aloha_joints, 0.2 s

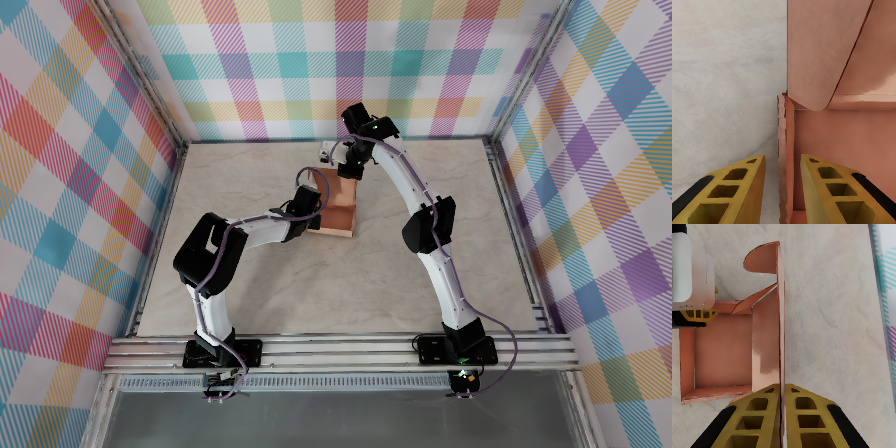R joints 28 142 153 -77 -12 -54, 478 -17 169, 24 37 -89, 97 -15 20, 1. L joints -33 108 61 -4 -16 -19, 410 92 51, 65 -9 -75, -15 -99 -1, 25. Camera -162 0 963, 50 0 -86, -1 -100 -1
[-0.582, 1.889, 1.066, -0.068, -0.288, -0.327, 0.27, 0.485, 2.485, 2.672, -1.339, -0.212, -0.937, 0.01]

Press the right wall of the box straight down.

[-0.578, 1.917, 1.074, -0.053, -0.282, -0.326, 0.25, 0.485, 2.485, 2.672, -1.339, -0.212, -0.937, 0.00]
